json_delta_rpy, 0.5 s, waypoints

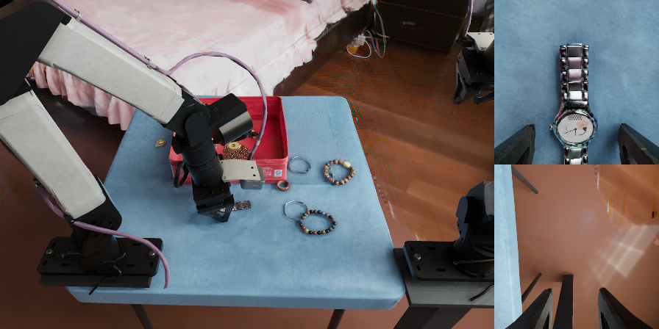R 243 -345 193, 32 0 -95, 0 -100 0, 32. L 128 117 17, 3 -18 -98, -98 -20 0, 57. Camera -314 47 557, 72 3 -70, 2 -100 -1

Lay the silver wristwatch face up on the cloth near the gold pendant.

{"right": {"position": {"x": 0.0, "y": 0.0, "z": -0.1}}, "left": {"position": {"x": 3.2, "y": -3.7, "z": -5.8}, "rotation": {"roll": -1.1, "pitch": -0.2, "yaw": 0.5}, "grip": 0.65}}
